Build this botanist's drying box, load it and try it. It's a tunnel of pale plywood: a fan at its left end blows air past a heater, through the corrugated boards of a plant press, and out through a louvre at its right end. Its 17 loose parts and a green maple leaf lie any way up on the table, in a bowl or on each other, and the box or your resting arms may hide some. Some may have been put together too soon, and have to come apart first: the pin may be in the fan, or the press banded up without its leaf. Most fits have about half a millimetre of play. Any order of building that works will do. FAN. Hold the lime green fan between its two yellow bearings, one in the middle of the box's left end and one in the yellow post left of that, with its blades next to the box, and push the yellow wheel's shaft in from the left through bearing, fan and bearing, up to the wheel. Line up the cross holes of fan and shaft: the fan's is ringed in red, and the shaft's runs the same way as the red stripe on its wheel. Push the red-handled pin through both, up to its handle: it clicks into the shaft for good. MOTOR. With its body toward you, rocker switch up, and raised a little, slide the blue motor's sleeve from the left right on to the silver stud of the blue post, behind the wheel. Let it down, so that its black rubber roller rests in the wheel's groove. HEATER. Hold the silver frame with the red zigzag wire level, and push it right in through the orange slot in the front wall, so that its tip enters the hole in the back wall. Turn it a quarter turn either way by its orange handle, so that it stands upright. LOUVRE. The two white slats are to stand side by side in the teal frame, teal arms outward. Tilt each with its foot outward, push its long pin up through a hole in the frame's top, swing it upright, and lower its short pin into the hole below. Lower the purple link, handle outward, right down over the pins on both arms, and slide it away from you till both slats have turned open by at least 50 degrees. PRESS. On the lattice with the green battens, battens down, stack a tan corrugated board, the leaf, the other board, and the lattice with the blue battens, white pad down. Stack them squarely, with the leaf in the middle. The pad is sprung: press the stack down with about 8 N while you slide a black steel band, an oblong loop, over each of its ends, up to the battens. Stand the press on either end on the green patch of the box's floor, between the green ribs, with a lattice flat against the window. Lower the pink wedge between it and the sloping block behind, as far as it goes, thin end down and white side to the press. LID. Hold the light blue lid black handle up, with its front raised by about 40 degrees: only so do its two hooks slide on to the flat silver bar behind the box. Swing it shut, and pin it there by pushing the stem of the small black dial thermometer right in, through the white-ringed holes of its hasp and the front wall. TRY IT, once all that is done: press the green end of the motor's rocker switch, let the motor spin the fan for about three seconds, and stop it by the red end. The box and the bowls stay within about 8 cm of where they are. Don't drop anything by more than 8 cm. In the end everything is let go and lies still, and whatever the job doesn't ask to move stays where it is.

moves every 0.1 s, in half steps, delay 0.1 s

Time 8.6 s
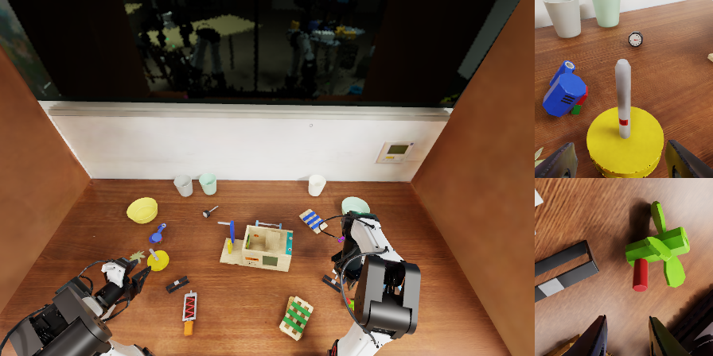C547 R571698320506594465555468423023 L404697336540529587591501458052

R513516489493502494500 L508496500503504495500
R514516487493502494500 L508496500503504495500
R514518487493500494500 L508496500503504495500
R516516487491500494500 L506496500503504495500
R515512491493500494500 L504496499
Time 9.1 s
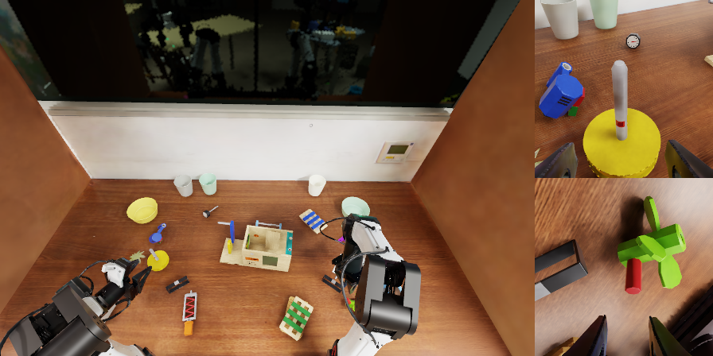C547 R571700317505593463554466423023 L405697336541528587590500457052

R516510496495498495500
R513508497496498493500
R513508499496498493500
R513508499498498493500
R513508499498498493500
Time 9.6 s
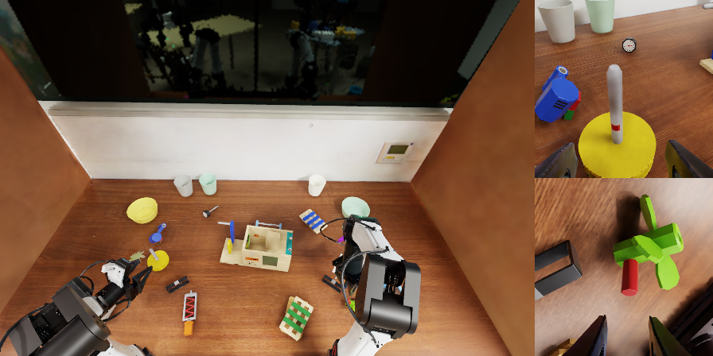C547 R572701317505592462554465423023 L405697336543526586590499456052

R510506501497498495500
R508502500
R506500501
R503498503
hold
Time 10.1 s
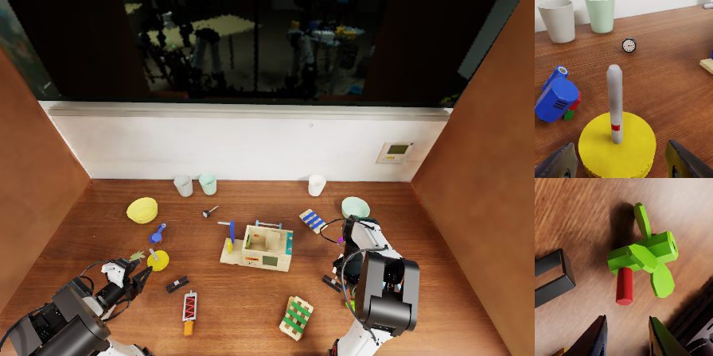C547 R573702316507591460554463425023 L405697336543526586590499456052

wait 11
R500506500500502500500
R501512496498502500500
R501514494
R499516487
R498520485494502500500
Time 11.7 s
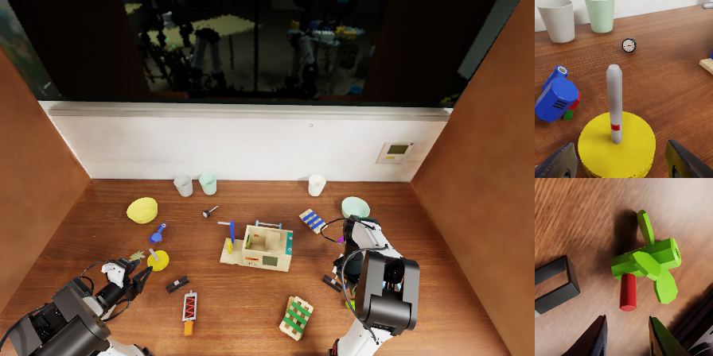C547 R574702317508592462554464424023 L405697336543526586590499456052

R499524479492502500500
R497524479492502500500
R497520481494502500500
R497516481494502500500
R497512481492502500500
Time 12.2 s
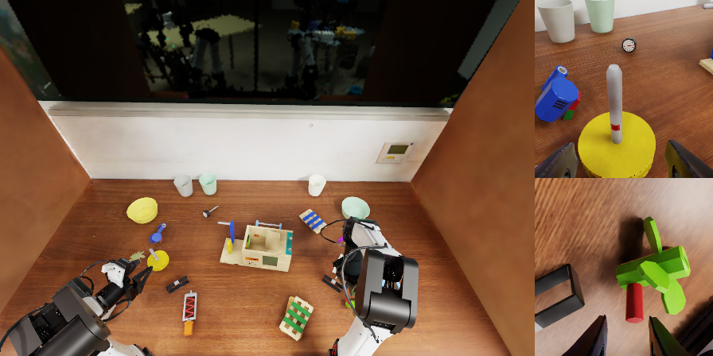C547 R574705318508592462553464423023 L405697336543526586590499456052

R497510481492500500500
R497510481494500500500
R496508483494500500500
R498506485
R500504494
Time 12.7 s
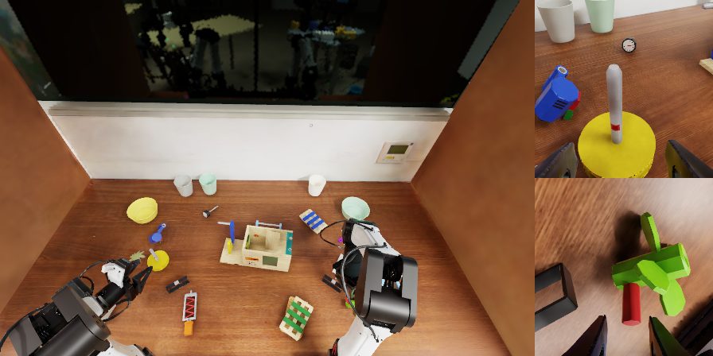C547 R573706316507591460553462424023 L405697336543526586590499456052

R500502494
hold
hold
R501506496 L505506512
R502514492 L511512521498500500500
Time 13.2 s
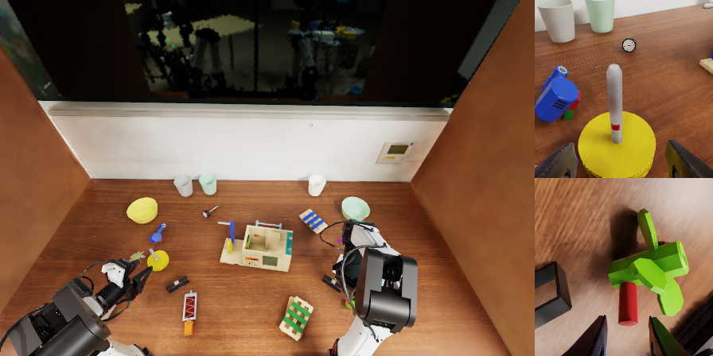C547 R573706315507591459553462425023 L405697336543526587590501456052

R503518488 L520520526493500494500
R505516489499500498500 L524528521489498487500
R504514493 L523528516489496487500
R503512495 L520528511487496484500
R501508494 L519526505487496486500
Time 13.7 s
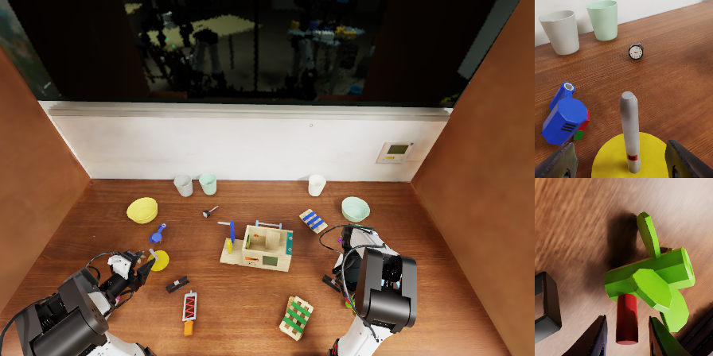C547 R574710313508591459553461425023 L406697343542525587589507455052

R501506496 L517524504489496487500
R502506499 L515520504492498492500
R502508499 L517522504492498490500
R502508499502500500500 L517520506494498492500
R502506499 L516520500492498492500
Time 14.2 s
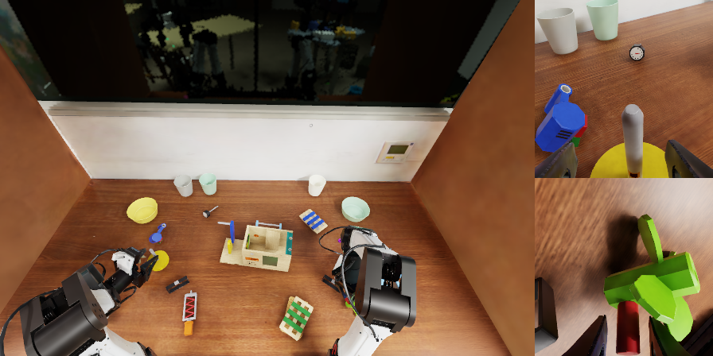C547 R574712313508591459553461425023 L407697347542525587589506455052

L514522493490498489500
L511520490492498492500
L513518491492498492500
L513516491494498492500
L513516491494498492500
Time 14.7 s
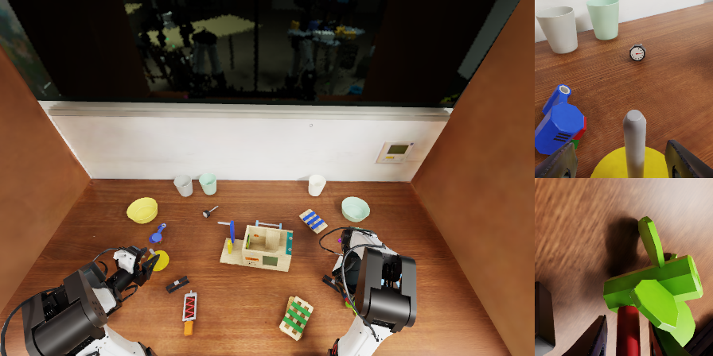C547 R574712313508591459552461424023 L408698347542526587590503456052

L510514494495500495500
L505508497
L502504499
hold
hold
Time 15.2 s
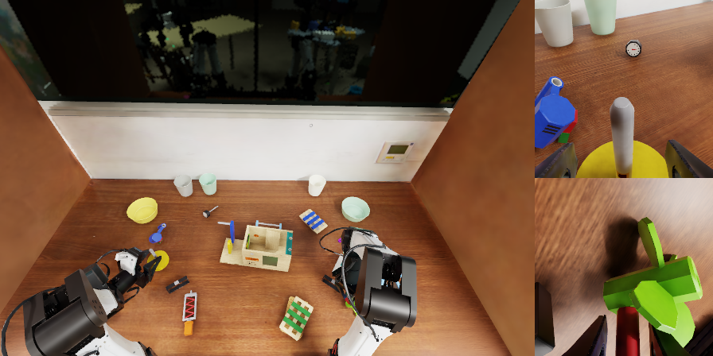C547 R574712313508591459553461424023 L409700346542527586590500456052

R500498500500500498483 L500502498500500500460
R500498500500500498483 L500500500500500500460
R500498502500500498494 L500500500500500500470
R500498502500500500495 L500500500500500500488
R500498502500500500495 L500500500500500500491
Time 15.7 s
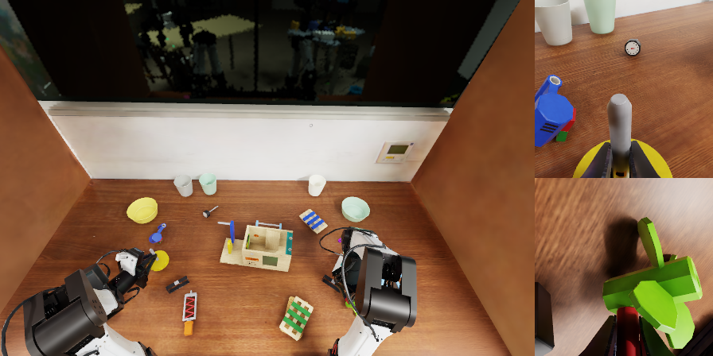C547 R574712312508591459553461425012 L409700346542527586590500456010

L500498500500500500491
L500500500500500500491
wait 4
R496482517509500498490 L492472508505500505491
R492466533515500498490 L485446517510500511491
R488460532515502498490 L485432519512500511491
R482462529515502500490 L482424520515500512491
R480468515508502500490 L486426515512500509491
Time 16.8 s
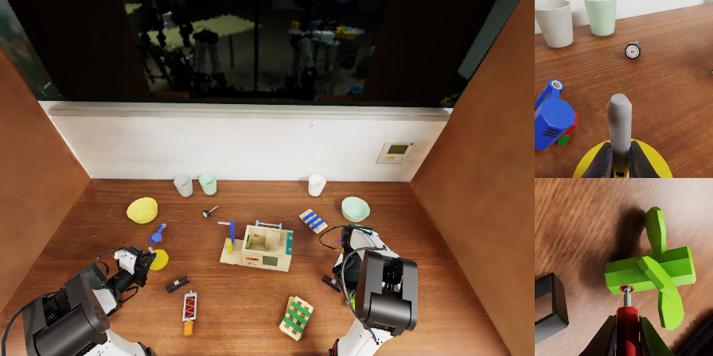C547 R574708315510592462553463424012 L409697346542527586590500456010

R478470513506502501490 L491432510509500506492
R480470515508502502490 L491434512510500509492
R480472515508504502490 L488436514512500509491
R482474514507504504490 L494464507507502506491
R484480514507504504490 L498484501503502503492
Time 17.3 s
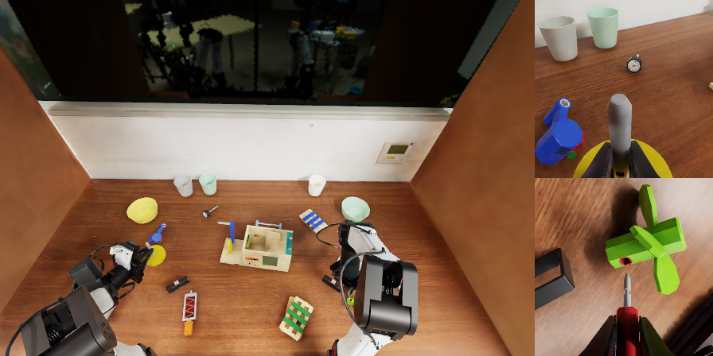C547 R571703315510592462553463424012 L409690346542527587590500457010

R486484513508502502490 L500496500502502500491
R486486513508502502490 L500498500
R488492505503502503490
R491498502501502502490
R494502499499502504490 L500496500
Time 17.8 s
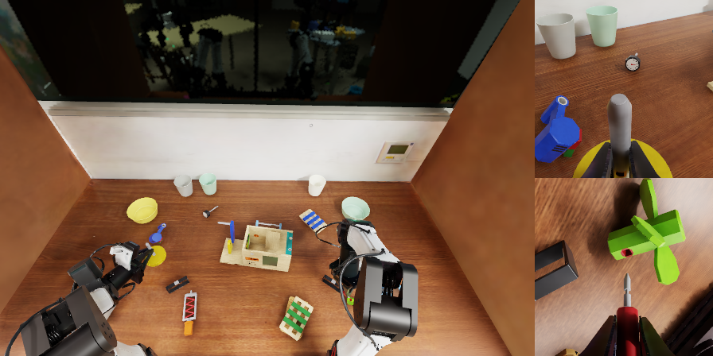C547 R570702315510592462553463423012 L409691346542528586590499457010

R495506495495502503490 L500494500
R494510490493502502490 L500496500
R495514486491502502490 L500496500
R497514487491502502490 L500496498
R495512486493502502490 L500496498
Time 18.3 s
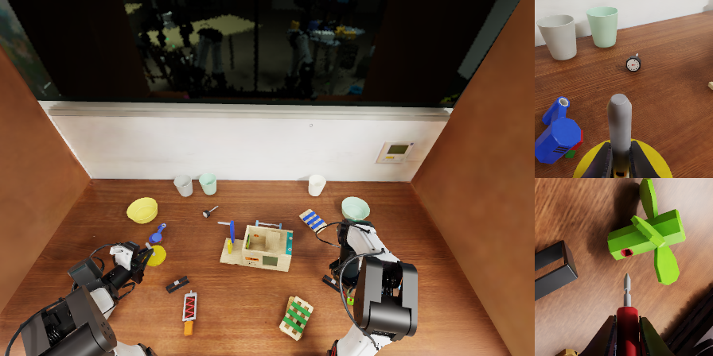C547 R570703315510592462553463424012 L409690346542527586590500456010

R495512486493502502490
R497510489493502502490
R497510489495502503490
R496510491
R496508493
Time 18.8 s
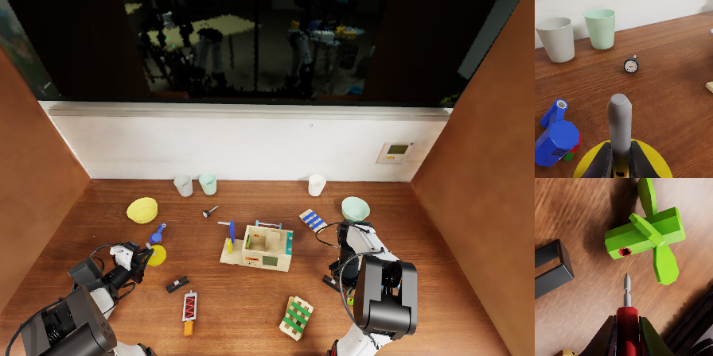C547 R570703314509591460553462424012 L409690346543527586589500455010

R497506497
R496504499
hold
hold
hold
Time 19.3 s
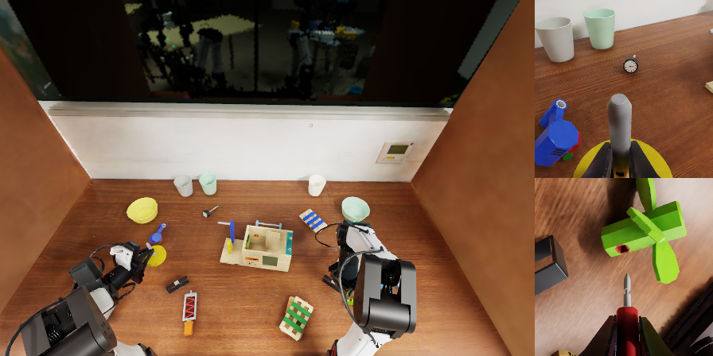C547 R570704313508591459553461425012 L409690346543527586589500455010

hold
hold
R496494483507496496490 L499490506498502510492
R490486466513490491490 L499484512496504522492
R486470459527486484490 L495478519498508539492
R483460471538480479490 L492476525497510551492
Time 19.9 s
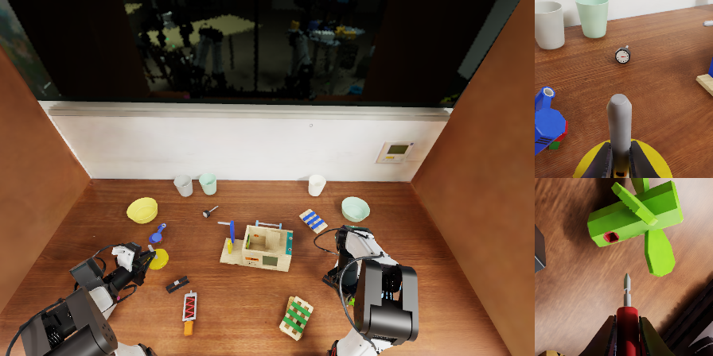C547 R568705309510592461554462425012 L411692345545532583588496454010

R484462483541478477490 L495488521492512556492
R485468492541478476490 L493494521491514560492
R486476505541480476490 L490496522490514562492
R486478515544480474490 L488498522488514563492
R486484530544482474490 L490502522487514561492
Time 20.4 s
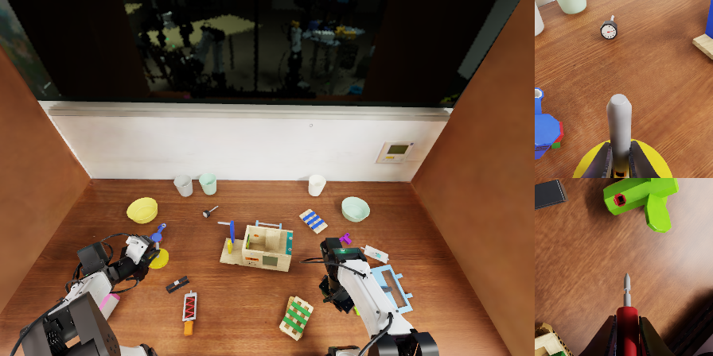C547 R562699305524597490563477426012 L414693346544553572581510443010

R488486538544482474490 L488506522485512558492
R490490549542484472490 L487514519481512557492
R490492555544484472490 L488524515476512554492
R492504562539482469490 L485522517476512554492
R494512563533480467490 L485520517476510554492
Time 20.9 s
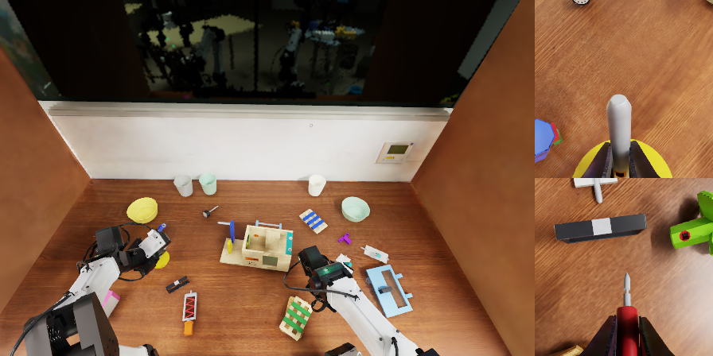C547 R555701317535590526573491433012 L418697347533577555566523428010

R495514569534478465490 L483514516478510554492
R494514571536478466490 L483512516480510555492
R503500544524484471490 L480508515485506542492
R506502543522484471490 L480506515485506542492
R499506562530482471490 L481506516483506543492
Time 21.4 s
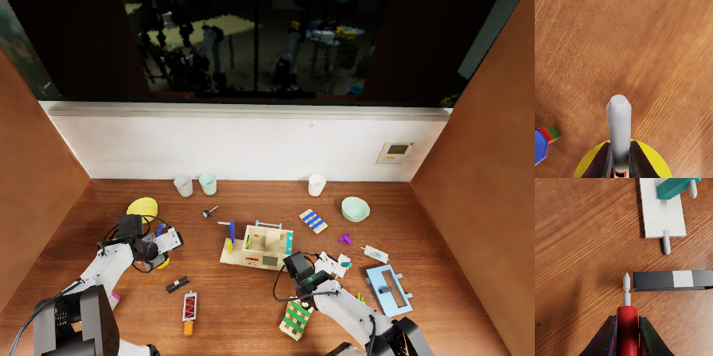C547 R551706329540578548579496439012 L419700348518589542553527419010

R501506546520484472490 L485502517489506536492
R511514538516484469490 L483502516488506538492
R510514556526484472490 L484504514485508544492
R515512539513488472490 L486502515489506536492
R512514526504488470490 L486502515488506540492
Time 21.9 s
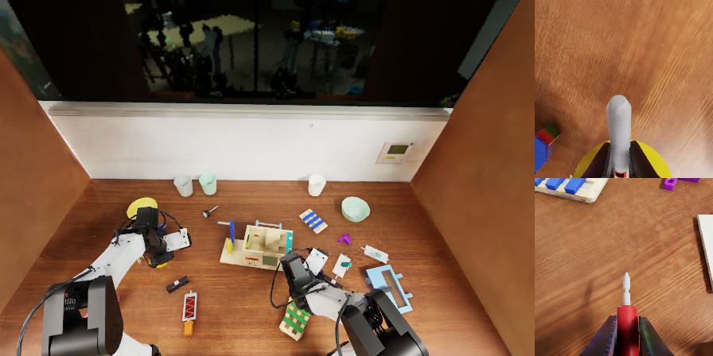C547 R548710343539561569585504448012 L421702349503595530540527412010

R502502542514488479490 L484500514485506544492
R498510541515492483490 L489502520481510549492
R505526522504496485490 L489504520480510553492
R511520507499500487490 L484502521482510555492
R512504501499502489490 L484500521484510556492
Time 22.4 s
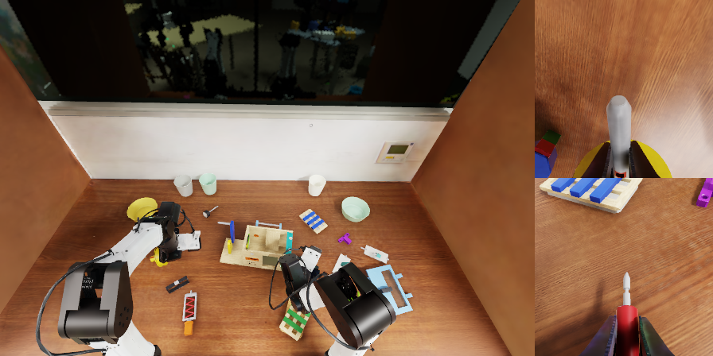C547 R546715350538552576589502454012 L424704349482597515523519405010

R512494501500504492490 L484498521484510556492
R512490503502504492490 L484496521486510556492
R512490503501504494490 L486496523486508554492
R512490503501504494490 L486494523489508553492
R508492502501504494490 L485494525492508547492
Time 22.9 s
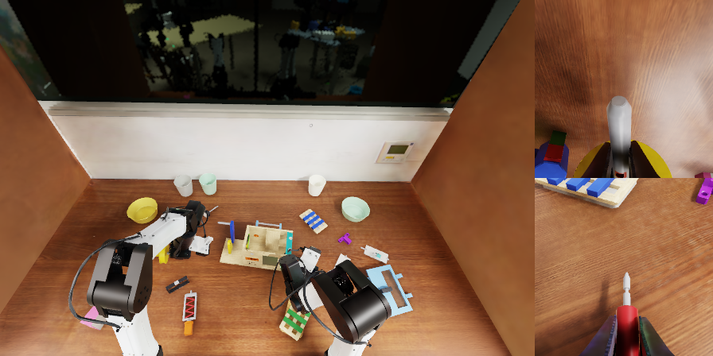C547 R547715350539552576589500454012 L425707350457590503508507401010

R505492503 L484492523495506542492
R501494502 L481498512498504532492
R499494504 L480502505500502525492
R497496505 L480506497499500518492
R497496505 L483510494498500516492
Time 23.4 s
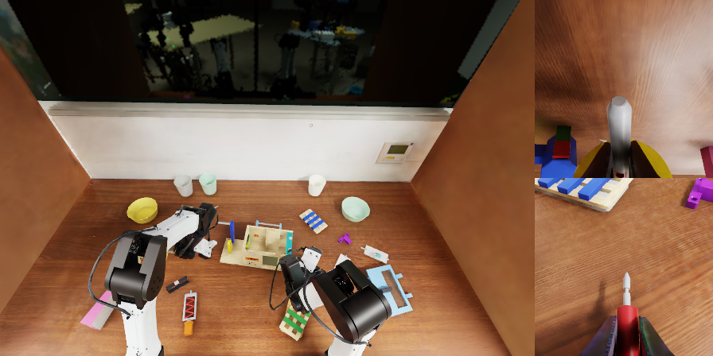C547 R548715349542551575588498453012 L425708351446584500504503400010

R497496505 L484516490496500515492
R497496505 L483518485496500515492
R497496505 L483518485494500515492
R497496505 L485518488496500515492
R497498503 L485514492498500514492
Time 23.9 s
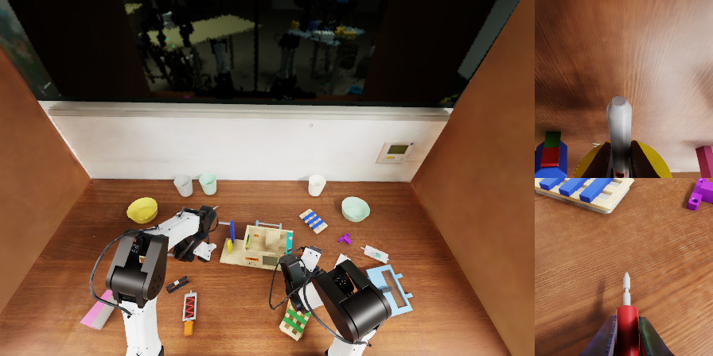C547 R547714350542551576588498453012 L424710349445583497504499400010

L487510495498500514492
L486506498500500515492
L488504499500500515492
L488504499501500513492
L487504501501500513492
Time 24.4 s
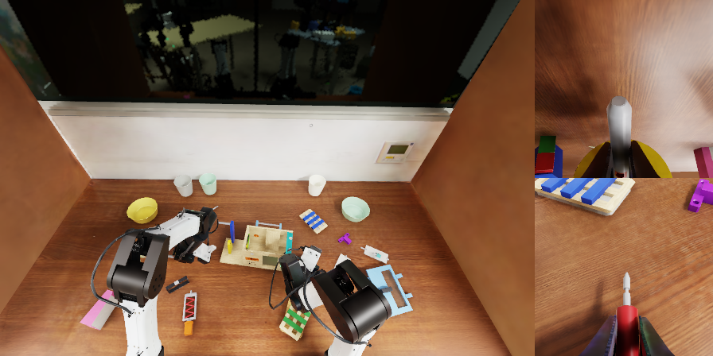C547 R547714350542550576588499453012 L424711348444583497504499400010

L488504499501500511492
L492500500500500508492
L496498499
hold
hold
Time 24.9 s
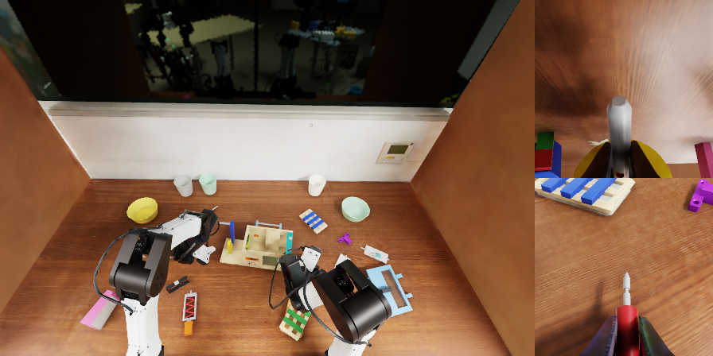C547 R547714350542550576588499453012 L422712348440580497504499400010

R500508498 L500508500
R501516494500498498490 L500516498
R501522494 L499524496498500501492
R505532489497498495490 L500526494
R503532486495498495490 L500522494
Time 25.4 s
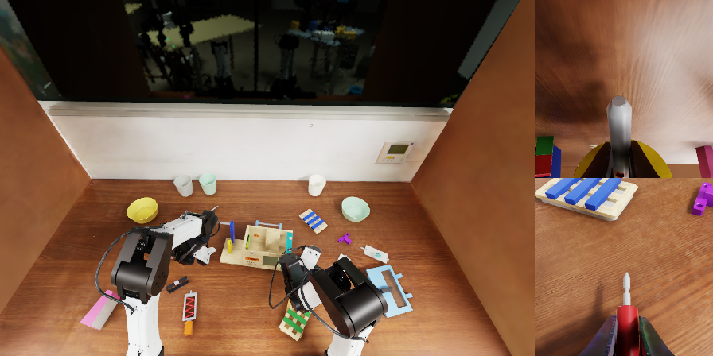C547 R547715352541548577588501452012 L422714348439579497504499400010

R503532486495498495490 L500516498
R505532487497498495490 L502512500
R507530487497498495490 L502510500500500498492
R505530487495498495490 L502506500
R503526488497498495490
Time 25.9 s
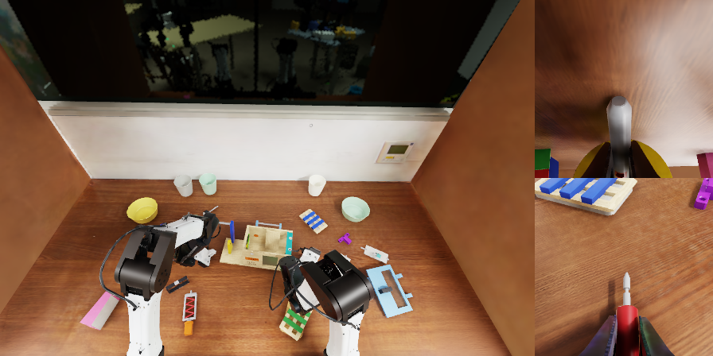C547 R547718352542546578588501452012 L422716348439579497504499400010

R503522486 L502504499
R503518486495498497490 L502504499
R502516486492496498490 L502504499
R502516486492496498490 L500504498
R502516486494496499490 L500504498
R502516486494496499490 L500502498
R502516484494498499490 L500502498
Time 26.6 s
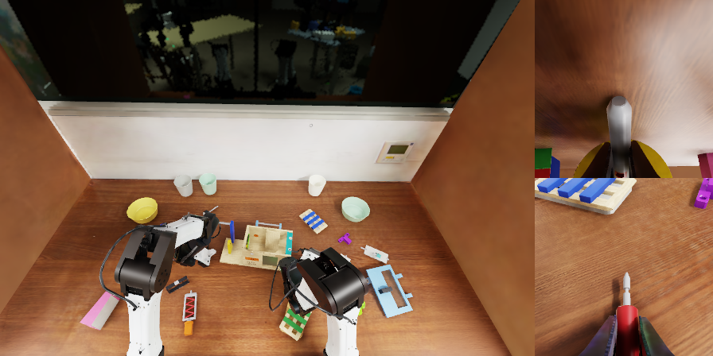C547 R548719352543544579588502452012 L422716348439579497504499400010

R502516486492498498490 L500504498
R502514486492498498490 L500504498
R501514488494498499514 L500502498500500498530
R501512490496498499508 L502504499500500498530
R501512490494498499505 L501500496499500498520
R501510494
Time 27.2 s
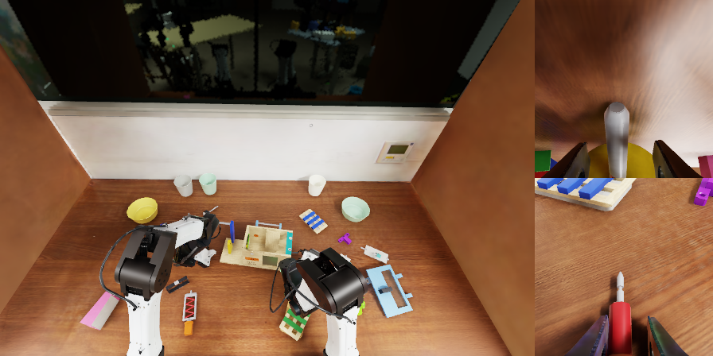C547 R548719352543544579588501452020 L422717348439579497504499400038

R499506498
R499508496
R501506496
R501506496
R501506496
